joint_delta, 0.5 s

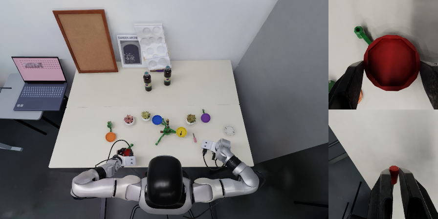R joints -30 -91 35 -30 15 55 63, 202 -271 61, 0 -1 -100, 94 -33 0, 10. L joints -38 114 -84 -43 -13 16 1, 185 242 30, 48 -15 -86, -87 -1 -49, 61. Camera -9 14 1030, 44 1 -90, 3 -100 1

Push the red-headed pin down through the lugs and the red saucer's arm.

R491502496502505503513490 L500500500500500500500459
